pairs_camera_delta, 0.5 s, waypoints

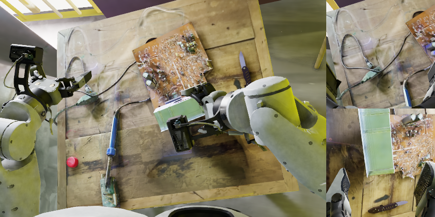R 74 2 757, -44 0 90, -31 -94 -15, 93. L -240 -96 814, 30 -63 71, 95 12 -29, 121. Camera 857, -27 -28 -92

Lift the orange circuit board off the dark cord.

R: position x=-12 y=+6 z=+6 rotation rx=-0.6 ry=+1.2 rz=-7.3 grip=-2
